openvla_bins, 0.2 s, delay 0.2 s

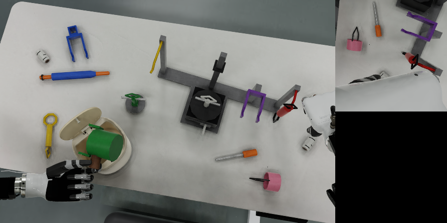R 331 22 773, -13 26 96, -5 -97 25, 34, tips -42 127 185, -42 179 195, -48 131 147, -67 136 137, -87 143 130. L -166 119 747, 78 -53 -32, 54 33 77, 24, tips 17 111 196, 17 171 199, 28 130 154, 49 134 149, 71 139 144. Camera 967, 0 -26 -97

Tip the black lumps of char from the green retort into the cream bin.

128 128 128 128 128 128 110 128 128 128 128 128 128 128 128 128 128 128 128 128 128 128 129 122 124 108 150 105 16 128 128 128 128 128 128 128 128 128 128 128 128 128 128 128
